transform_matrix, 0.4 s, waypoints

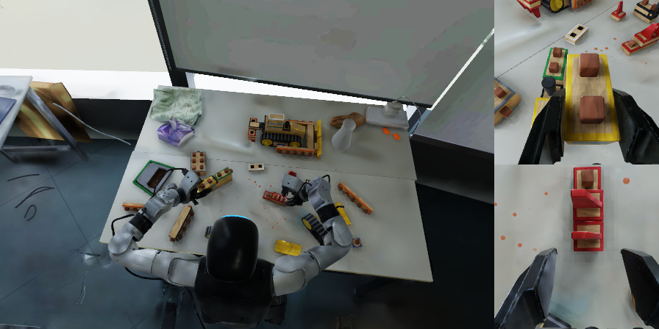R 328 -168 66, 16 46 -87, 94 -34 -1, 51. L 321 136 131, 58 -65 -49, -74 -67 2, 31. Camera -153 -39 1107, 51 3 -86, 7 -100 0
right matrix: 0.296 0.942 0.159 0.328 0.819 -0.336 0.465 -0.168 0.491 -0.007 -0.871 0.066; gripper: 0.051
left matrix: 0.338 -0.740 0.581 0.321 -0.350 -0.672 -0.652 0.136 0.873 0.017 -0.487 0.131; gripper: 0.031

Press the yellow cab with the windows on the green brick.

right gripper: 0.052
left matrix: 0.347 -0.770 0.535 0.349 -0.385 -0.637 -0.668 0.085 0.855 0.026 -0.518 0.128; gripper: 0.000
